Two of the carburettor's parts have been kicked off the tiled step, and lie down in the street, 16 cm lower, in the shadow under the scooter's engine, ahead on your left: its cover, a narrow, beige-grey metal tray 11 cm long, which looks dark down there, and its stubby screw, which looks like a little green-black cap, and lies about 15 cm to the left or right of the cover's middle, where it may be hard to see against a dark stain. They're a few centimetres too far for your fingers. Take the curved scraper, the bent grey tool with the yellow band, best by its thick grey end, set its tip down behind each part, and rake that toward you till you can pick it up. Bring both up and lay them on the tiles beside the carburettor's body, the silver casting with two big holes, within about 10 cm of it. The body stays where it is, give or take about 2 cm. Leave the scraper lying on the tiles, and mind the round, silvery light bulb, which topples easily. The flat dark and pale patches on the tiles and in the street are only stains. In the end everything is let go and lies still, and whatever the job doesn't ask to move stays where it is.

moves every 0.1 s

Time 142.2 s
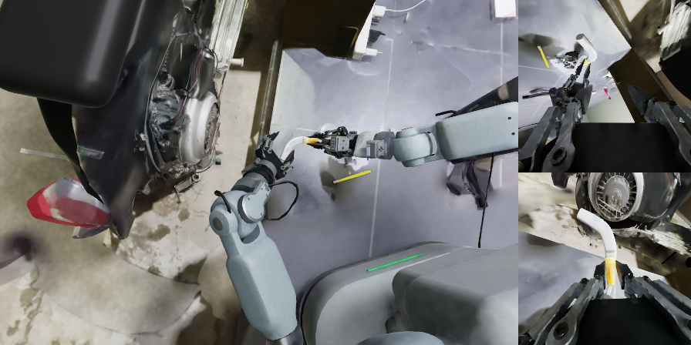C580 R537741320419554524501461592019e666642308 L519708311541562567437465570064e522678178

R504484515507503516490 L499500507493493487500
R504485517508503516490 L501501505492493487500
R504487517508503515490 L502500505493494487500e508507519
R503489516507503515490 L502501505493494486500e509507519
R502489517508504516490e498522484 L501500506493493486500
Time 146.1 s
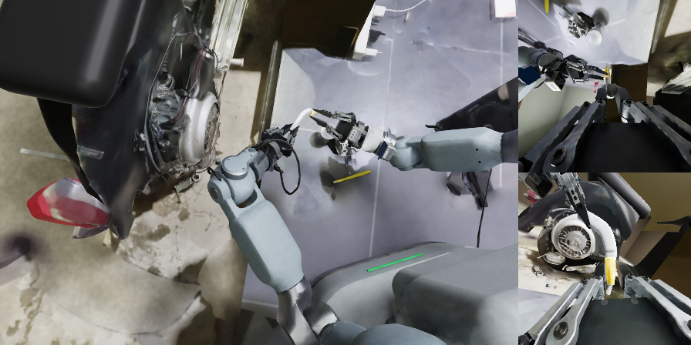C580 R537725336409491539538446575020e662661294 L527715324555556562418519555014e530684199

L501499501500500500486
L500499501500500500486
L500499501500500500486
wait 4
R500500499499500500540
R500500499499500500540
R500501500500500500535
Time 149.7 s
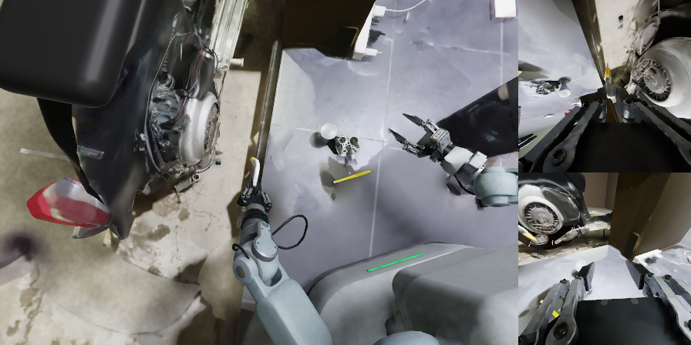C580 R602726329436534569568483571059e713636276 L495735288496569572408469525014e546672158

R519499495495503499500 L490516486499497505490
R519498494495503500500 L488516488499497504490
R528499493493505499500 L480519488500496507490e493494490
R536500491493505498500 L476526483500494508490e491492488
R519499493496503499500 L488518488499497504490
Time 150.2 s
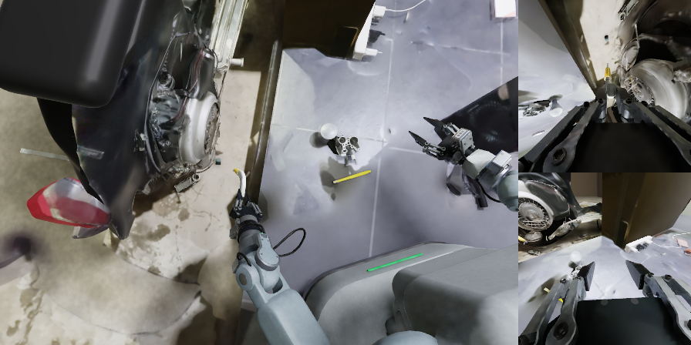C580 R616726327442542570573489567059e720626272 L486744281483568571411459518014e546669153

R520500492496503499500 L489518490499498504490
R527499491494504500500 L480520491500497507490
R536500490493505499500 L477527487500495507490e493500500
R520499493496503499500e509486489 L487517492500497503490e489498497
R520499492496502499500e508486489 L488518492499498504490
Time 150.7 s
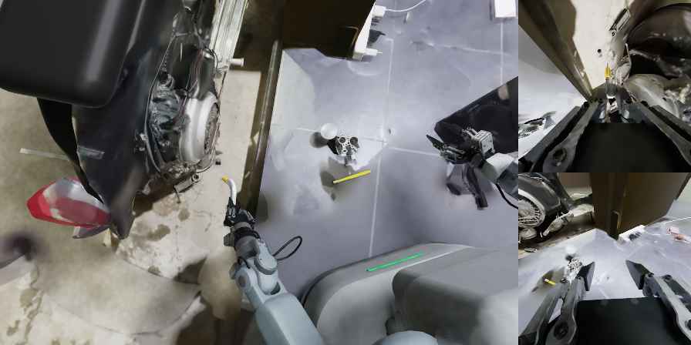C580 R628726323447548570577493563059e724619268 L478752277474567570414452514014e544669153

R527498491495504499500 L480522491500496506490
R536499491494505498500 L477528488500495506490
R519499493496502500500 L486518493500497504490e491501502
R521499493496503499500 L486518494500497504490e488502503
R528499491495504499500 L481522494500497506490
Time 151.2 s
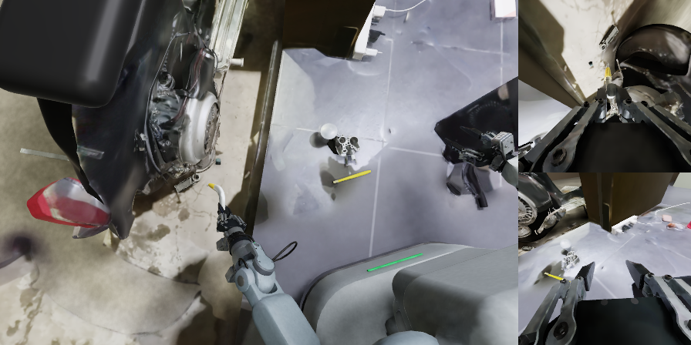C580 R642725320453556569581497558059e727609264 L467763273461562568419442507014e541671156

R535499489494505498500 L478529491499496507490
R521500492496503499500 L486518495499498504490
R505500496 L488520500500498503490
R499500498 L482524505501497505490
R499501499 L480528504500496505490e484511523
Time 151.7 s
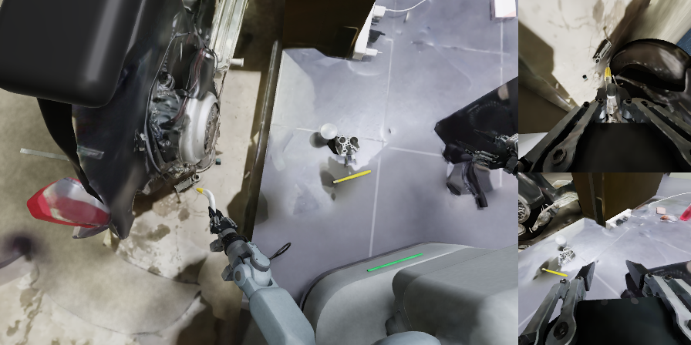C580 R649725318456559568583498555059e728603262 L458773271452559566424435504014e539675163

L488520502500498503490e485506514
L492516505499499502490
L492515507500499502490
L492513509500499502490
L494512506
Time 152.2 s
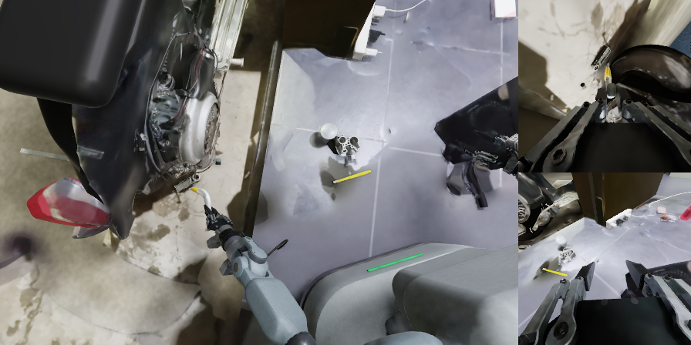C580 R649725318456559568583499555059e728603262 L453782274448557563427431502014e533678171

L495509506500499501490
L495506505
L496506505501499501490e492502508
L496506505e492501507
L497506505500500501490
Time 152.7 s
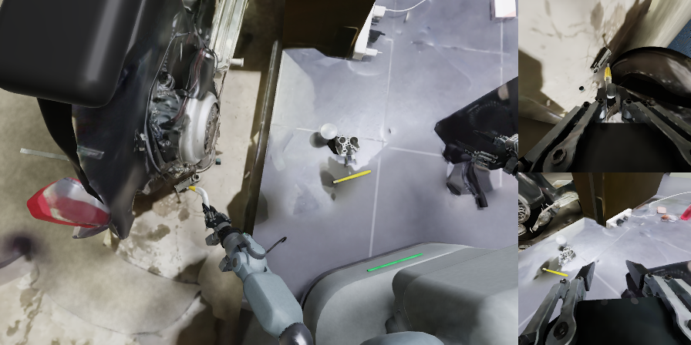C580 R649725317456559568583499555059e728603262 L451785275446556563428430500014e531680176

L497505504
L498503503
L499501502
L499499502
L500498503
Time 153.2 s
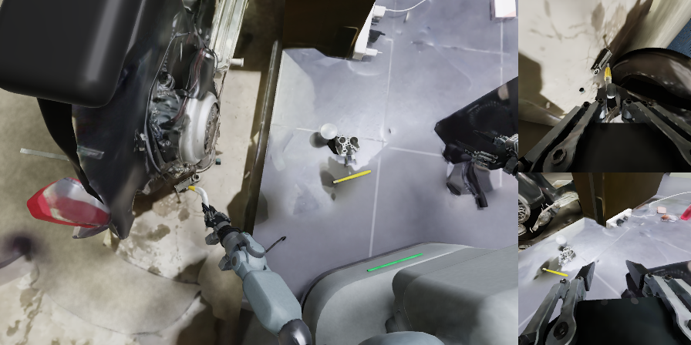C580 R649725317456559568583499555059e728603262 L450787276445556563429430500014e530680178

L500498503
L500498502
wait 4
L493506512502498499490
L485512523504496496490
L482514529504495495490
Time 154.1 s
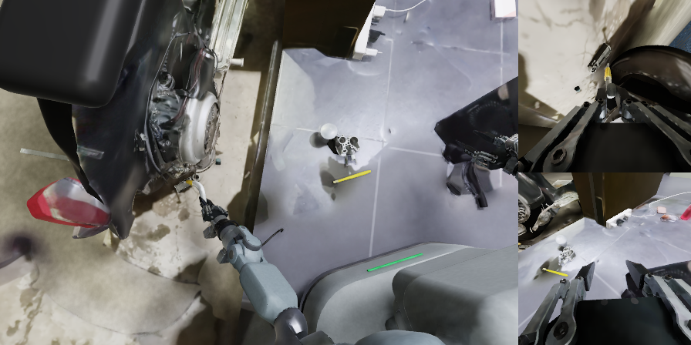C580 R649725317456559568583499555059e728603262 L446789283445554563427432495014e528682186

L482514528502497496490
L482514527501498498490
L488510518
L496516507
L499524499
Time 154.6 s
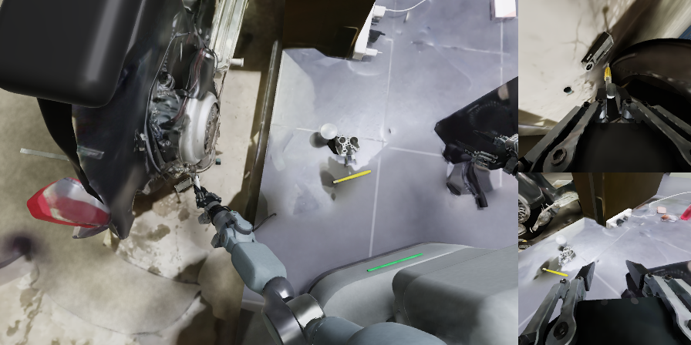C580 R649725317456559568583499555059e728603262 L441794293445554564426434491014e522683203

L503522490
L507515483
L512507484491498502490
L516503490485496505490
L521495502486497506490
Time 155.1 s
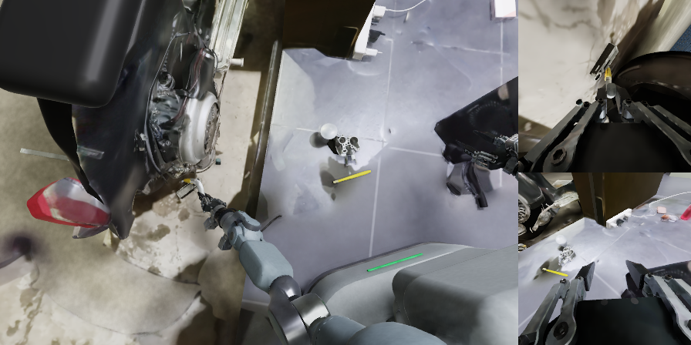C580 R649725317456559568583499555059e728603262 L444799287439560552429429499014e525683203

L520495502485497507490
L517498499485496507490
L518500500485496506490
L517499492487499503490
L515497485489503500490
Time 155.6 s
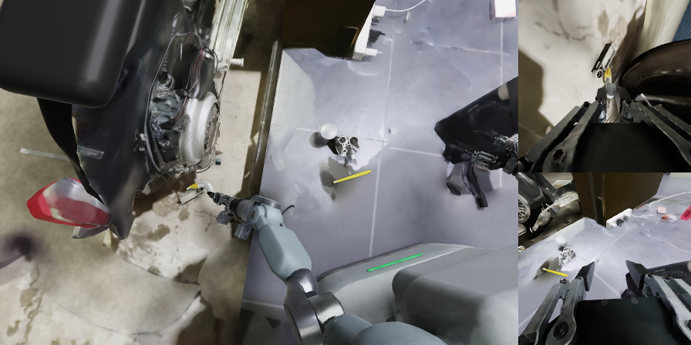C580 R649725317456559568583499555059e728603262 L452798286431564534436424514014e533685204

L512497472489506498490
L512497468490507497490e489494457
L512494469491507498490e487492458
L514494471491508498490
L514496474492507497490
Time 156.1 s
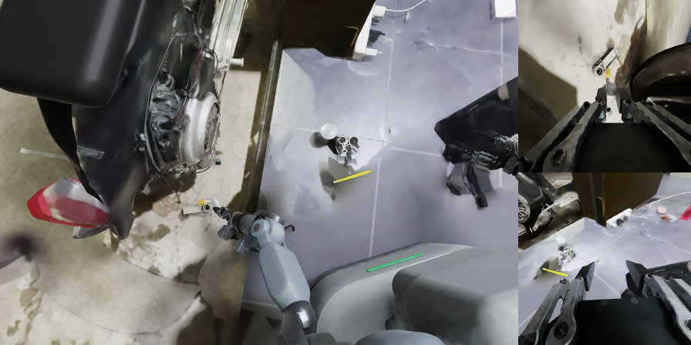C580 R649725317456559568583499555059e728603262 L458797271437572529436431535014e529682185

L511496475492506497490
L510496478493506498490
L510497479494505498490
L503486493496503498490
L495473508e500497492
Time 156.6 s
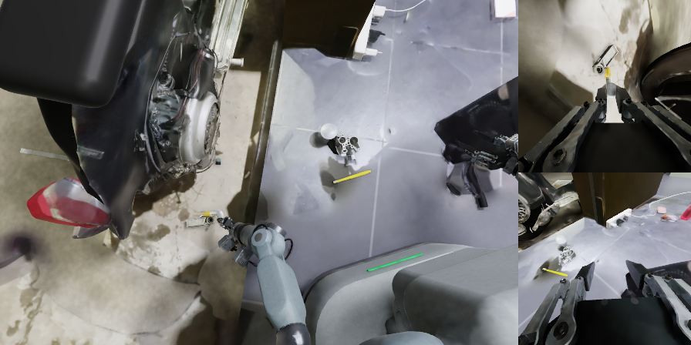C580 R649725317456559568583499555059e728603262 L463794260443579525437439548014e523677174

L496466527499503501490e500500501
L504469532497505501490
L508481537495508502490
L509493539494509502490e499508525
L512501536494509501490e507511528
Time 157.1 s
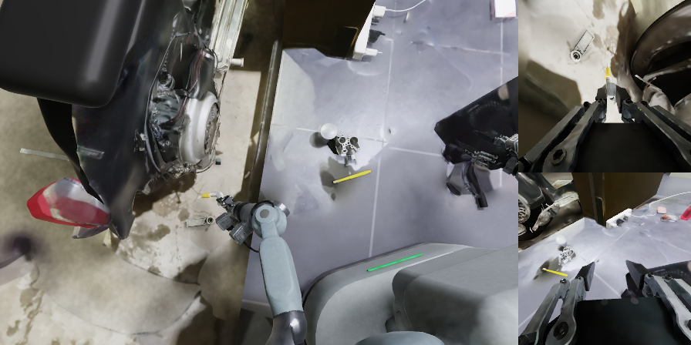C580 R649725317456559568583499555059e728603262 L464782279444578526447441561014e521679181

L512504533494508501490
L509503533493509502490
L510502534494509501490
L508502534494509501490e505506530
L509502533493509502490e509506532
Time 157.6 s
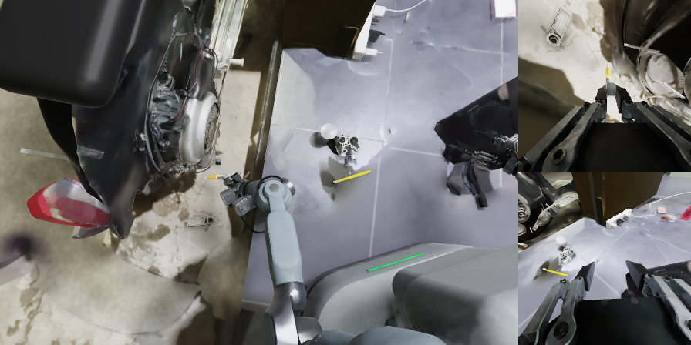C580 R649725317456559568583499555059e728603262 L469783296446580527461448576014e520681195

L511504532493507501490
L509503533493508502490
L509503534494509502490
L510504531494509501490
L506503518496505501490
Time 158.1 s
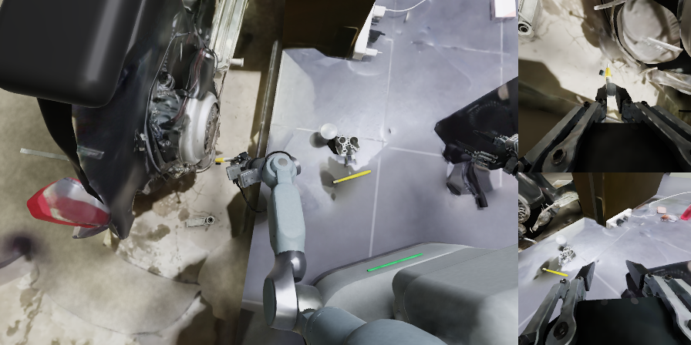C580 R649725317456559568583499555059e728603262 L474784313447581527474455586014e520682211

L503504514497503501490
L503508512496504500490
L503507514496504500490
L501505511497503501490
L502505508497502501490
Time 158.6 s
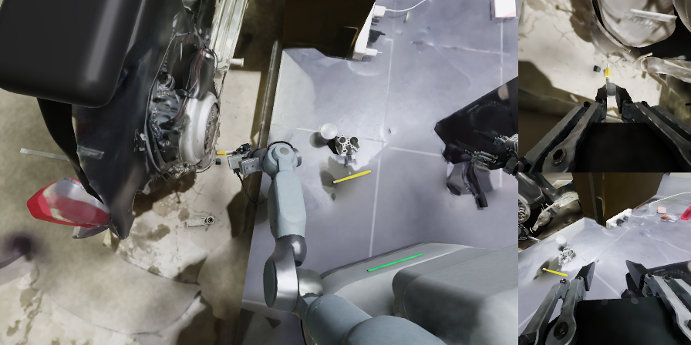C580 R649725317456559568583499555059e728603262 L475786319448581526481459589014e520681220

L502504506
L502503506498502500490
L501504505
L500504505499502501490
L501503505
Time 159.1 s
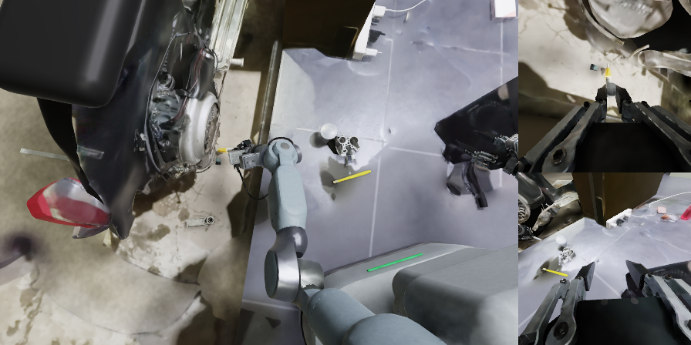C580 R649725317456559568583499555059e728603262 L476787323448581526484461591014e521680225

L502502502
hold
hold
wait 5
L500508500
L500516500
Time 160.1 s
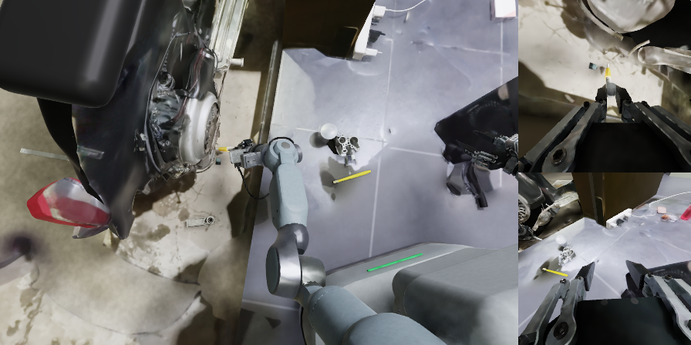C580 R649725317456559568583499555059e728603262 L476789324448581527485460591014e522680226

L501519495
L500518491
L502514488
L503510485
L501506480e493503483
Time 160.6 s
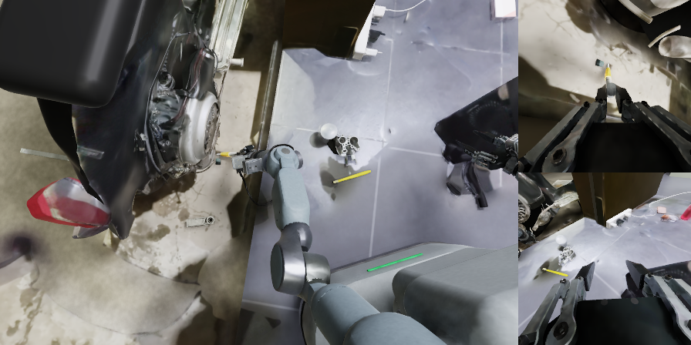C580 R649725317456559568583499555059e728603262 L477796320448581526485461591014e524680228

L498503477e489503477
L495501470
L498501467
L497501464
L497501464
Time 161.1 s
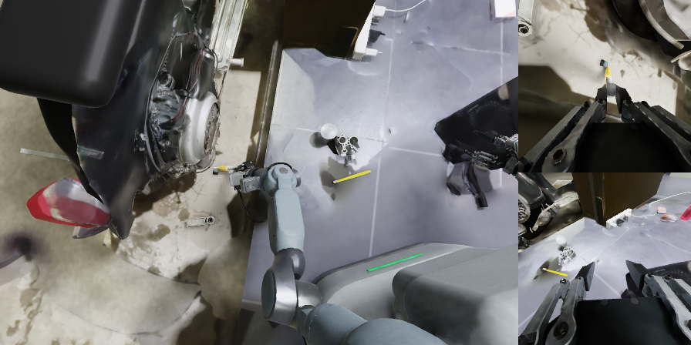C580 R649725317456559568583499555059e728603262 L475796304448581526485461591014e519681211

L496501464
L496500465
L496500464
L496500464
L496500465
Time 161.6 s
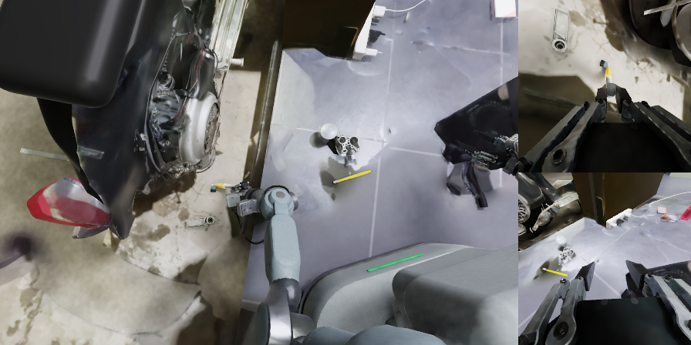C580 R649725317456559568583499555059e728603262 L473796289448581526485461591014e515680196

L495500465e505497469
L495500468e507497472
L497501470
L498500476
L497500479
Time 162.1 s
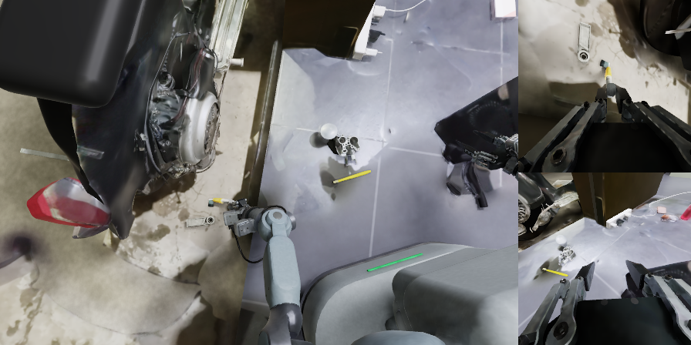C580 R649725317456559568583499555059e728603262 L471797273448581526485461591014e516678183

L499492494
L500484507
L501469513e501498492
L501460510e500495486
L501474505
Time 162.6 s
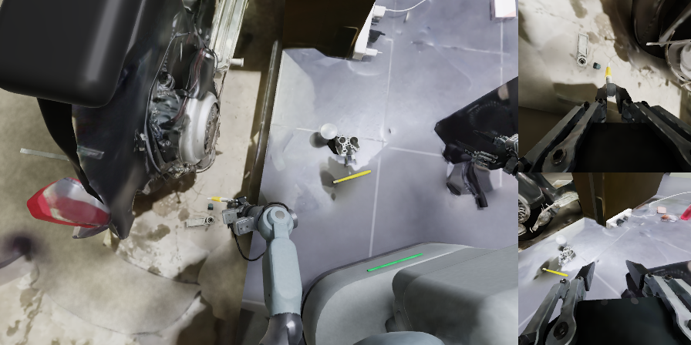C580 R649725317456559568583499555059e728603262 L471785275448581526484461591014e516677178

L500490503
L500499498
L499500498
hold
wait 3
L505480500503507500490
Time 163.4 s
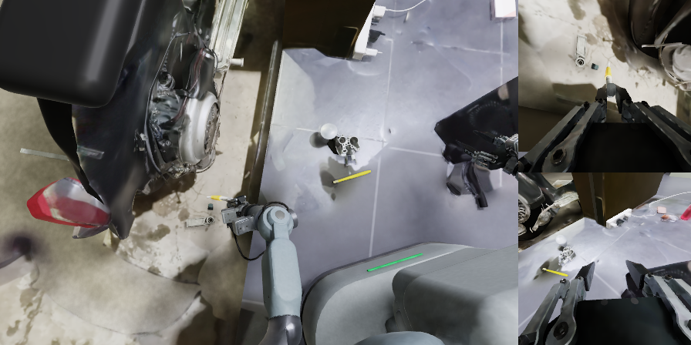C580 R649725317456559568583499555059e728603262 L472783275449581527486461591014e514675175

L510461500506513501490
L513451499509516501490
L517452501509516500490
L517456500509516501490e490470462
L519461501510516501490e492471467
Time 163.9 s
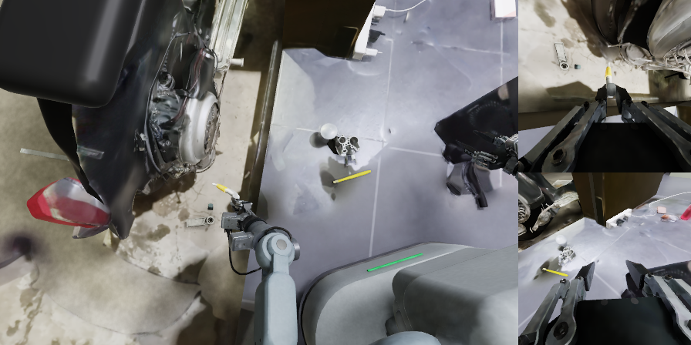C580 R649725317456559568583499555059e728603262 L478760276459574553512447584014e506661157

L522471498509515500490
L523477499508515501490
L527484499508515501490
L529489499508516501490
L531495499508516501490
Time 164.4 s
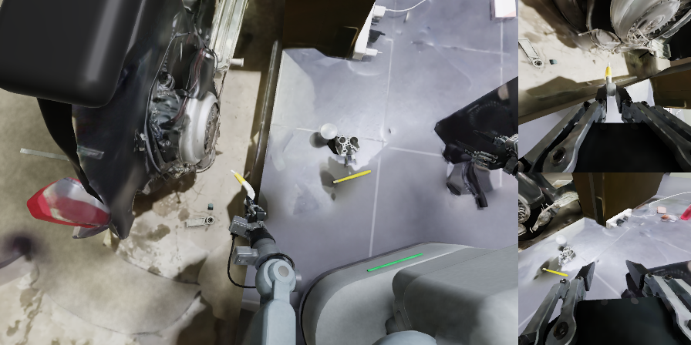C580 R649725317456559568583499555059e728603262 L491750277476563574535435567014e502650148

L532500498508515501490
L534505497507515500490
L535508498507516501490
L534508499507516501490e505506502
L534509499507515501490e506509504
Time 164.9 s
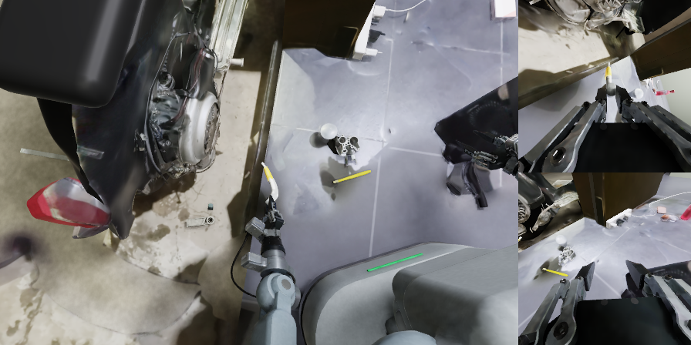C580 R649725317456559568583499555059e728603262 L509751278499551586553427544014e502650148

L532510501508514501490
L533512501508515501490
L529520502507514501490
L524526502506512500490
L517524501505508500490
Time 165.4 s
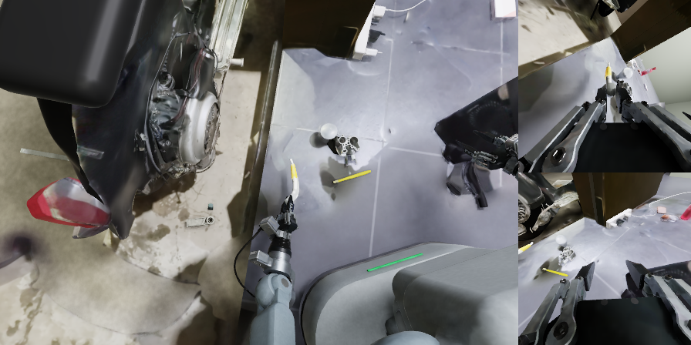C580 R649725317456559568583499555059e728603262 L525758279520538590561423519014e504657155

L508522501503505501490
L505521501501503501490
L502518502501502500490
L503514502501502500490
L502512501501502500490
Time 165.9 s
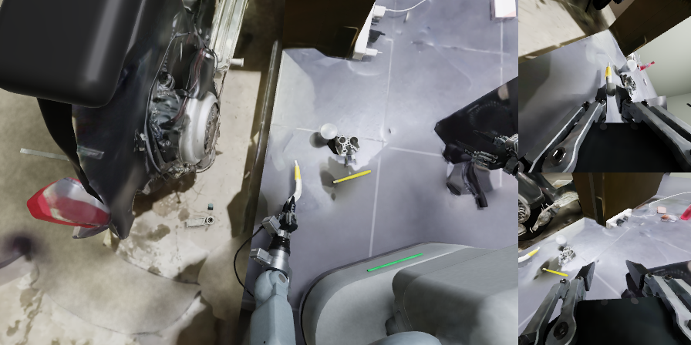C580 R649725317456559568583499555059e728603262 L527766279524536590563423514014e507664160

L502509501
L502508501501501500490
L503507501
L503508501501501500490
L503507501
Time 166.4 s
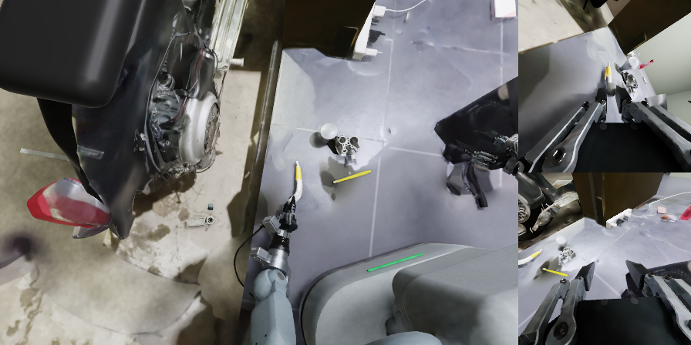C580 R649725317456559568583499555059e728603262 L528770280527534590563423511014e508667164

L501504501
hold
hold
L502500501
hold
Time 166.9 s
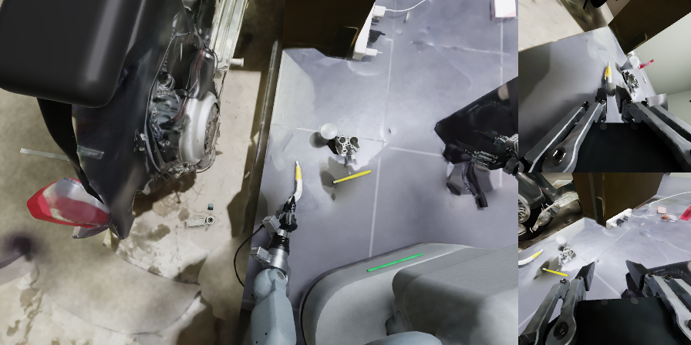C580 R649725317456559568583499555059e728603262 L528771280527534590563423511014e509668165

hold
hold
hold
L500500500500501500531
L500500500500501500531
L499500499500500500526
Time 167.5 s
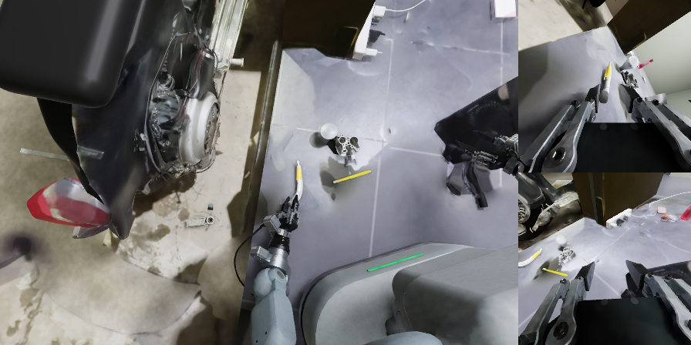C580 R649725317456559568583499555059e728603262 L528771280527534590563423510037e509668165

L500501499500500500508
L500501499
hold
hold
hold
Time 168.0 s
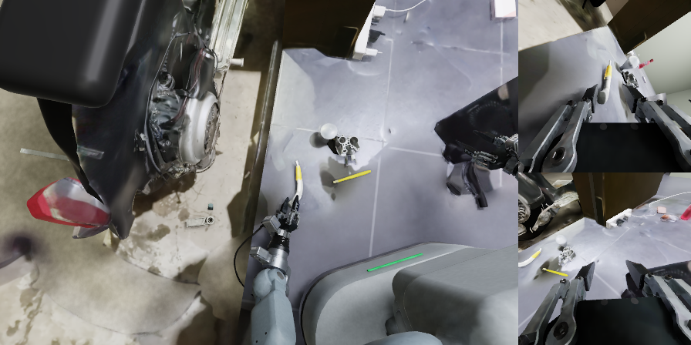C580 R649725317456559568583499555059e728603262 L528771280527534590563423510044e509668165

L495484485
L489469469499500500500
L478474469494495501500
L475481480490490500500
L486486491494493499500
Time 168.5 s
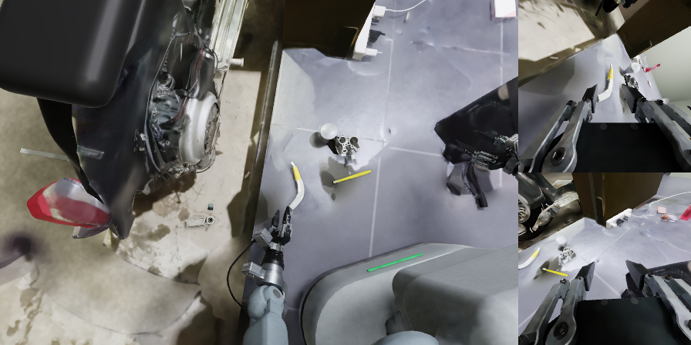C580 R649725317456559568583499555059e728603262 L519763269520542589562425522044e502655153

L485491495494493499505
L475498495489489499505
L471496495488488500506
L472494496488488500500e499485488
L473494495488488499500e500487489
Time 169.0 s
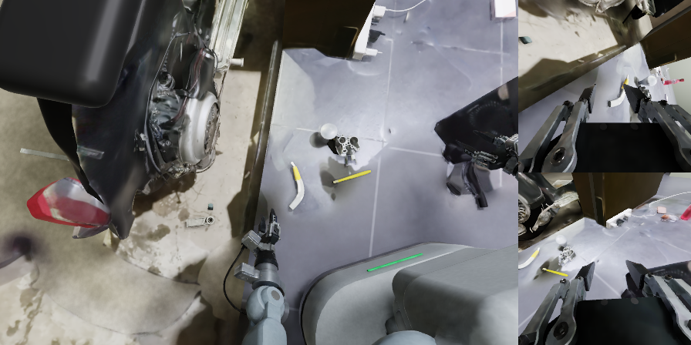C580 R649725317456559568583499555059e728603262 L507762266504558581555431547050e500647147

L471493496489487499500
L471494496488488500505
L472494496488488500505
L472494497489488500506
L472495497489488499500
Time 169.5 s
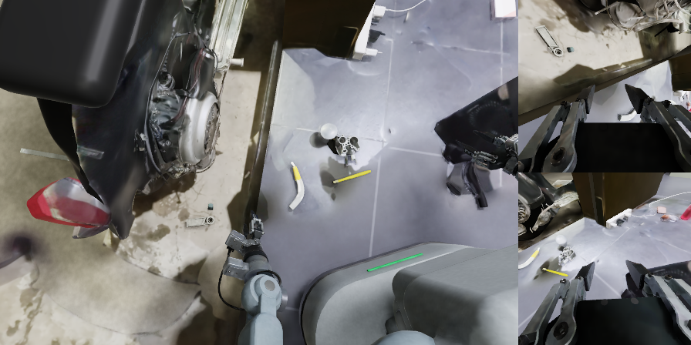C580 R649725317456559568583499555059e728603262 L489761261485577562538446575056e498643146

L471497497488488499500
L469497499488488500500
L469500500489488500505e502515511
L468503500489488500500e503519515
L467510499489487500505
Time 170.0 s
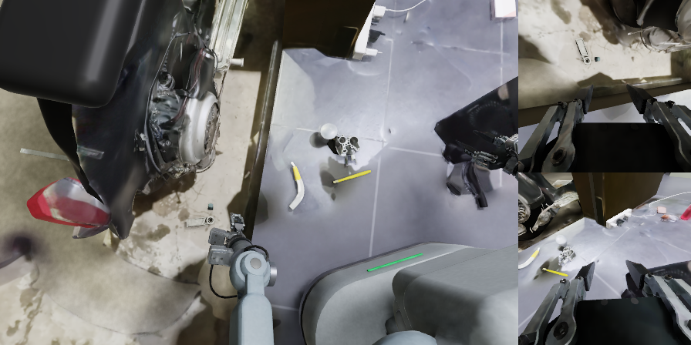C580 R649725317456559568583499555059e728603262 L476762258475588540520464591061e497648150

L466514500489488501500
L479511501493492500500
L482515501494494500500
L480524498492493499500
L477526499492492500500
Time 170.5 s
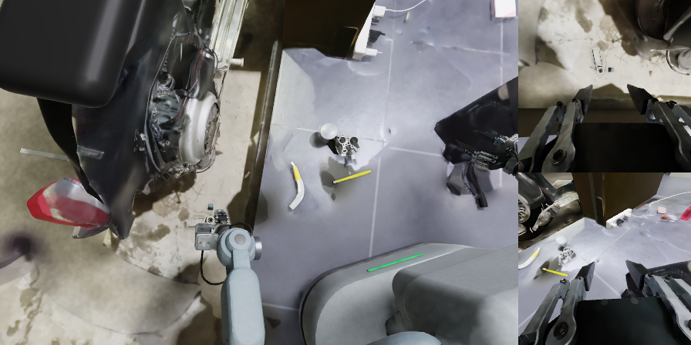C580 R649725317456559568583499555059e728603262 L462771257470593520504480598063e497658162

L479528501494493500500
L483532501495495500500
L483534500495496500500
L485534500496496500500
L485534501496496500500
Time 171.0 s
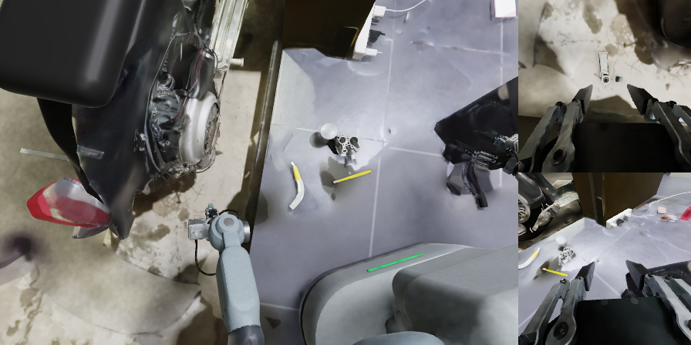C580 R649725317456559568583499555059e728603262 L453787258468594510496488599063e499667176

L487532500496496499500
L491521500498498500500
L492517499498498500500e507509516
L494518499
L494516501499498500500
